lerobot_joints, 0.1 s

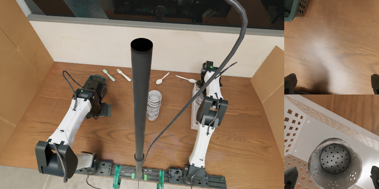R joints -7 140 131 -73 16 60, 491 -375 109, 10 -30 -95, -94 -34 0, 91. L joints -5 75 66 -72 -3 -17, 239 244 177, 15 5 -99, 23 -97 -1, 92. Camera -112 -8 930, 56 4 -83, 9 -100 2
{"right_j1.pos": -7.0, "right_j2.pos": 139.5, "right_j3.pos": 130.9, "right_j4.pos": -73.2, "right_j5.pos": 15.5, "right_j6.pos": 60.1, "right_grip.pos": 98, "left_j1.pos": -4.7, "left_j2.pos": 74.5, "left_j3.pos": 65.8, "left_j4.pos": -72.3, "left_j5.pos": -3.0, "left_j6.pos": -16.5, "left_grip.pos": 99}

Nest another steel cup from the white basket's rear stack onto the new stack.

{"right_j1.pos": -7.0, "right_j2.pos": 140.7, "right_j3.pos": 128.3, "right_j4.pos": -70.8, "right_j5.pos": 15.3, "right_j6.pos": 60.1, "right_grip.pos": 100, "left_j1.pos": -4.7, "left_j2.pos": 74.5, "left_j3.pos": 65.8, "left_j4.pos": -72.3, "left_j5.pos": -3.0, "left_j6.pos": -16.5, "left_grip.pos": 100}
